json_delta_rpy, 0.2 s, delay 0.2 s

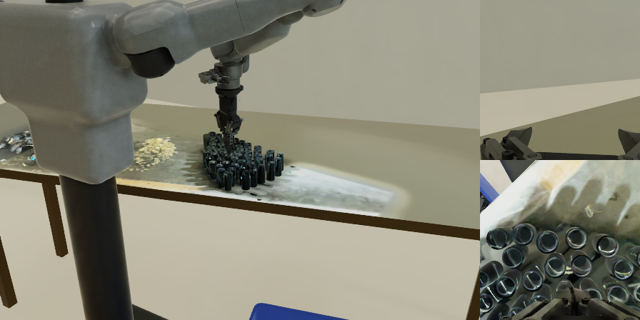R 327 -206 75, 0 -1 -100, 47 88 -1, 3. L 413 345 227, 93 -23 -27, -25 -97 -1, 89. Camera -691 -798 569, 80 44 -40, 48 -88 0

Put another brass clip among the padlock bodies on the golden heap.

{"right": {"position": {"x": -0.1, "y": 0.3, "z": -3.1}, "rotation": {"roll": 0.0, "pitch": -0.1, "yaw": -0.1}, "grip": 0.03}}
